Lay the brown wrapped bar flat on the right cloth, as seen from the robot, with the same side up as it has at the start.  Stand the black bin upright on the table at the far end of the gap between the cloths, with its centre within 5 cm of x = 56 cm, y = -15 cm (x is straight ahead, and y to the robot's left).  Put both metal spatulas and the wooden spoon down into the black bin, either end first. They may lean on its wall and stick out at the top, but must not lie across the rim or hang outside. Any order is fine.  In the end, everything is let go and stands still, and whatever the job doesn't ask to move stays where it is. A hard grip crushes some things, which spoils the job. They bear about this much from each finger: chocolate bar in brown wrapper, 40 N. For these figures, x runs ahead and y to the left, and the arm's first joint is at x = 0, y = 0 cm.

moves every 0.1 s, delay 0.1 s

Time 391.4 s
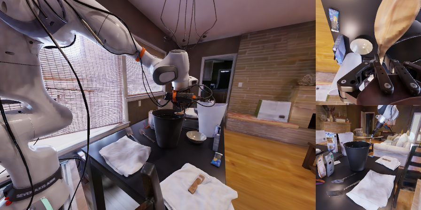C513 R540543405521588541408504540020e420459331

R480464546490470502490
R482471548490471503490
R483475549491471503490
R485479547492473504490
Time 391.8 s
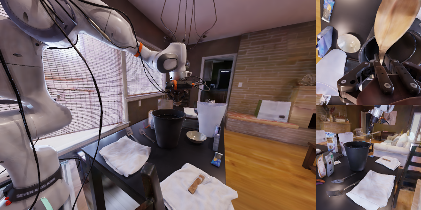C513 R532536416510594532401506514020e423461333

R487482543493475504490
R490484537494479504490
R495486527497484503490
R496487523498486503490
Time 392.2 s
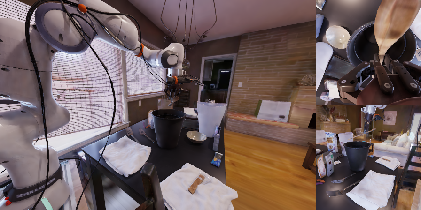C513 R527534426503597523400504494020e431465336

R496488519498487503490
R495488518498488502490
R495488518499489502490
R495488517499489502490
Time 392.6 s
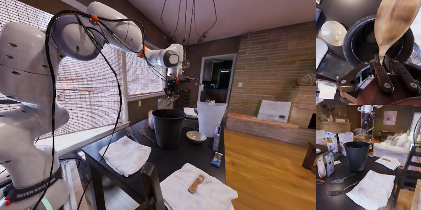C513 R526533431500598520401503486020e435468338

R495488515499490502490
R496488514499490502490
R495488514499490502490
R497489511499491502490
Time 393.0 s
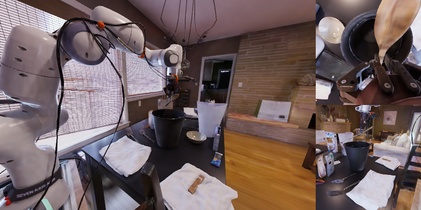C513 R524532434498599517402501479020e438470340

R498490508500493502490
R499490506501494501490
R499491504501495501490
R499490503501495501490
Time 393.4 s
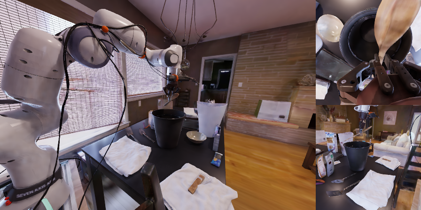C513 R524532435497599516403501478020e439471342

R499490503501495501490
R499491504501496501490
R498494504501497501490
R498497504
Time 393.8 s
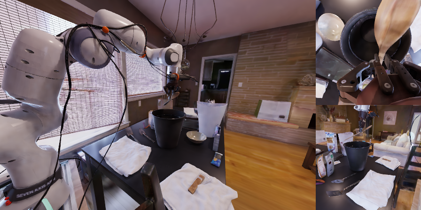C513 R524530435497599516403501474020e439472342

R498500502
hold
hold
hold
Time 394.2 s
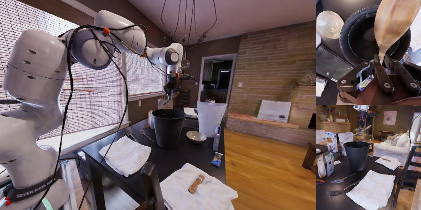C513 R524530436496599517404500473020e440472343

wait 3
R499507499496500499490
R500514499492500498490
R500526498485501495490
R502535498480501493490
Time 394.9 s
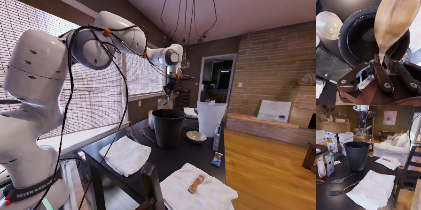C513 R523532436495599513404499472020e440473344

R503543500477502492490
R504547500476503492490
R506549500479503492490
R508549500482503493490
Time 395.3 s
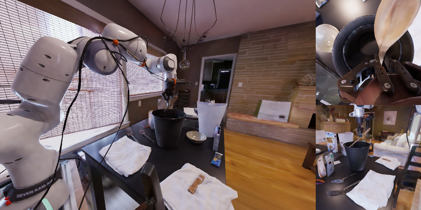C513 R522546435502599488404499471020e442477352

R508545499486503494490
R508544499490503495490
R507544499493503495490
R507542500495503495490
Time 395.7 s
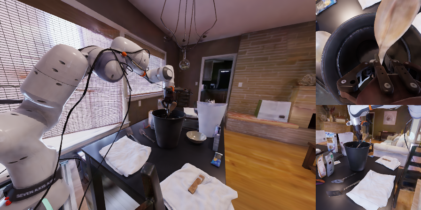C513 R522559434504597477404498471020e444482357

R506545501497503495490
R505547502499502495490
R504546502500502495490
R504535502500501495490
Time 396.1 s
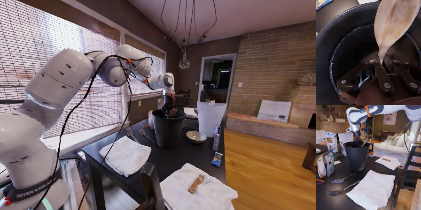C513 R523572434504597474404496472020e447486359

R503529502500501495490
R503524502500501495490
R502522503500501495490
R502521503500501495490
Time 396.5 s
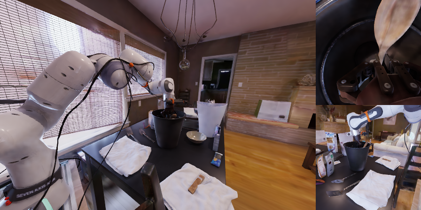C513 R523580434503597474404496472020e449488360

R502519503500501495490
R502517503500501495490
R502515503500501494490
R502515503500501494490
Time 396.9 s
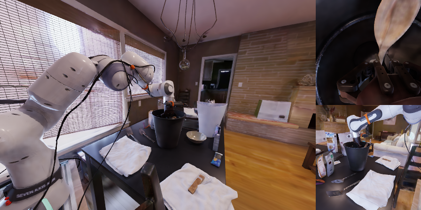C513 R523585434503596474404496472020e450490360

R502514502500501495490
R502513502500501495490
R502510502501501495490
R502508503501501495490
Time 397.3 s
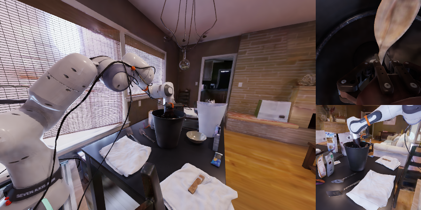C513 R523588434504596474404496472020e450490360

R502505503501501495490
R502504503500501495490
R502504502500501495490
R502504502500501495490
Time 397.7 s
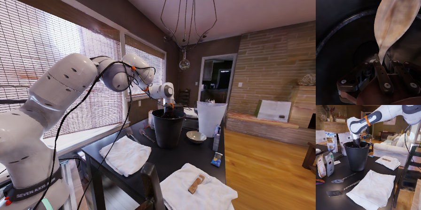C513 R524588434504596474404497472020e450490360

R500504502500501496490
R499502501
hold
R500498499
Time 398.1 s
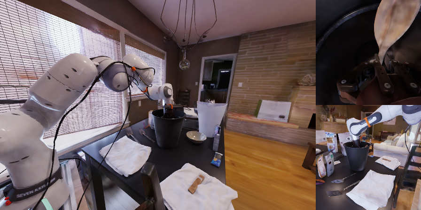C513 R524590435507596474404500473020e450490360

R500497498
R500497498
R500497498
R500498498
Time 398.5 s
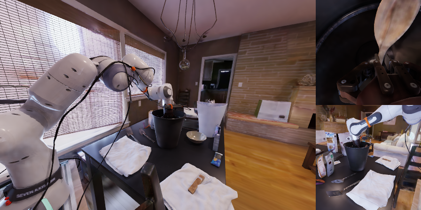C513 R524590435508596474404501473020e450490360

R500499498
hold
hold
R499500500500500501518
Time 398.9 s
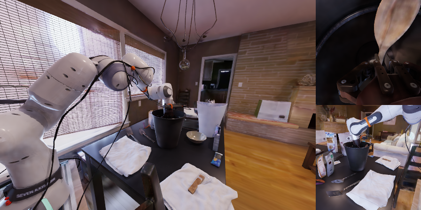C513 R524589435508596474404501473020e449490360

R499500500500500501518
R499500500500500501518
R499500500500500501510
hold
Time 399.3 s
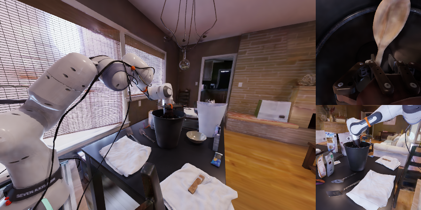C513 R524589435508596474404501473037e449490360

hold
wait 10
R500486501
R501472501
R501450501
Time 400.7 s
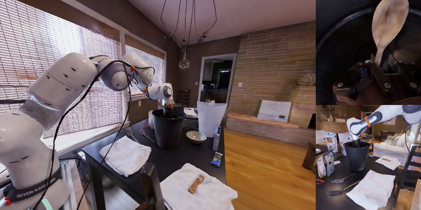C513 R524588434507596474404500474038e449489360

R501432502
R500422502
R499420502
R485429505504501495517
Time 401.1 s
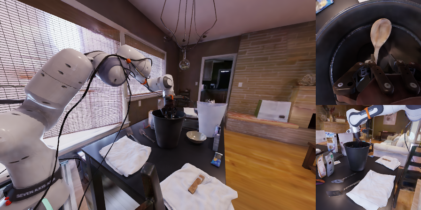C513 R524570434507596474403500474038e445484359

R472439509507503492517
R459463509509505489515
R452484507510508487505
R451500503510509486500
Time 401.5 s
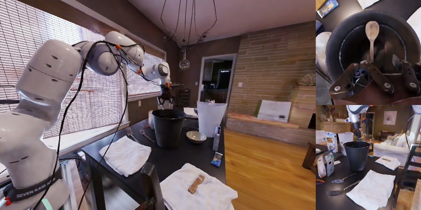C513 R515550439513598482403509477055e435474355

R451509499510509486500
R451511498511509485500
R454510497511509485500
R465506495508508488500
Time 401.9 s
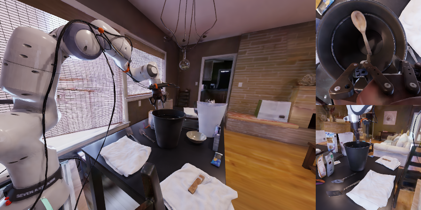C513 R503552442521597489403520484055e424465350

R470504495508507489500
R476502497508506491500
R479501500508505491500
R481501502507504492500
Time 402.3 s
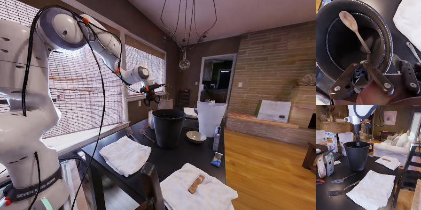C513 R493554441530595494405529492055e413460346

R483500503507504493500
R486499504506503494500
R488498505506503494500
R489498506505502494500
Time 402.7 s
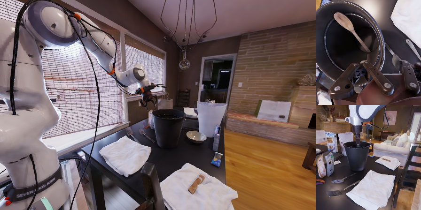C513 R489554441533594496406533495055e408458345

R489498507505502494500
R489498507505502494500
R492498506505501495500
R495497506504500495500
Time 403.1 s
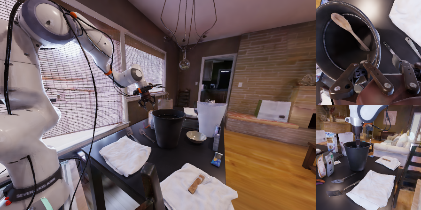C513 R486555441535594497406535498055e406457344

R498497506503500496500
R499497506503500496500
R499497507503500497500
R499497507503500497500
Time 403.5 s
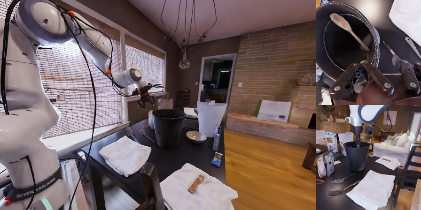C513 R485555441535593498407535498055e404457344

R499497505502500497500
R499498503501500497500
R500498501
hold
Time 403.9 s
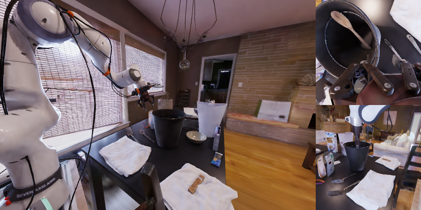C513 R485554443538593500407538499055e404457344

hold
hold
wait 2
R505510500
R509519500
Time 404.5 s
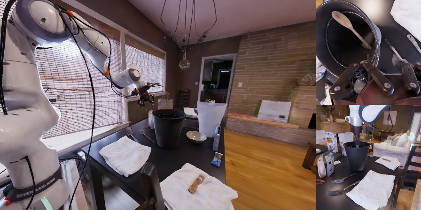C513 R485554443539592500408539499055e403457344

R508519501
R510523502
R511523503
R511522504
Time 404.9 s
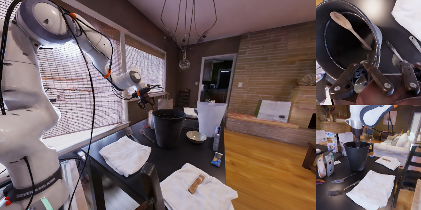C513 R486558442540592500408540499055e405457344

R510521504
R509518504
R508515504
R508514504
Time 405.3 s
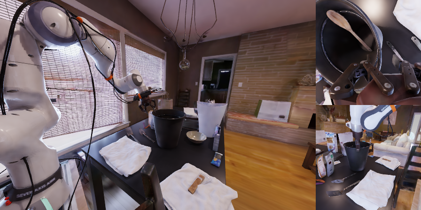C513 R488563442539592500408539499055e409458345

R507512504
R507510504
R506509504
R506508504
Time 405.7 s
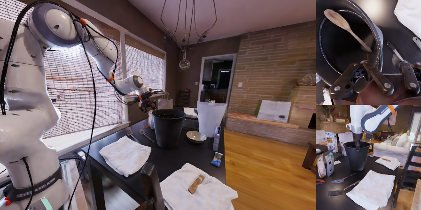C513 R490565442539592500408539499055e411459346

R505507504
R505506504
R505506504
R505505504
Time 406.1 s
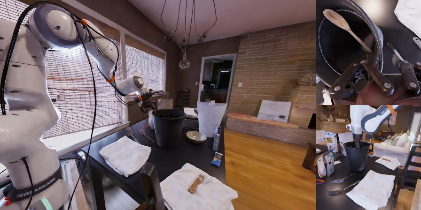C513 R490566442539592500408539499055e412459346

R505505504
R504504504
R504502504
R503500504
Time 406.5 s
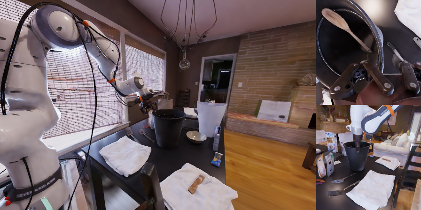C513 R491568442538592500408538499055e413459346

R502499503
R500499501500500500460
R499499500500500500460
R499499499499500500460
